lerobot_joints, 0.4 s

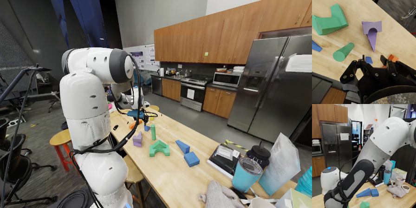R joints -9 6 31 -138 -7 147 15, 466 189 133, 4 1 -100, -20 98 0, 62. Camera -103 -315 688, 77 47 -44, 50 -86 -5
{"j1.pos": -9.3, "j2.pos": 6.4, "j3.pos": 30.9, "j4.pos": -137.9, "j5.pos": -7.0, "j6.pos": 146.6, "j7.pos": 15.5, "grip.pos": 70}

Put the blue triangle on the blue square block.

{"j1.pos": -7.4, "j2.pos": 17.8, "j3.pos": 28.1, "j4.pos": -124.8, "j5.pos": -13.4, "j6.pos": 141.2, "j7.pos": 22.9, "grip.pos": 70}
